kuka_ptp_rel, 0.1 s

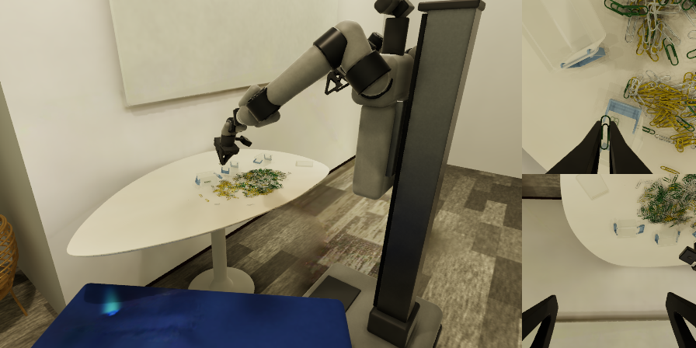R joints 45 77 109 -142 23 -68 -92, 275 -243 360, 57 1 -82, -3 100 -1, 90. L joints -47 22 -58 -76 -35 25 -59, 577 86 83, 30 -1 -95, -91 29 -29, 7. Camera -319 979 540, 57 -73 -38, -79 -62 0

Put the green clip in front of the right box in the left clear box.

L: PTP_REL {A1 0.00, A2 1.18, A3 -0.02, A4 0.85, A5 -1.35, A6 -3.18, A7 1.99}
L: GRIP(6.8)
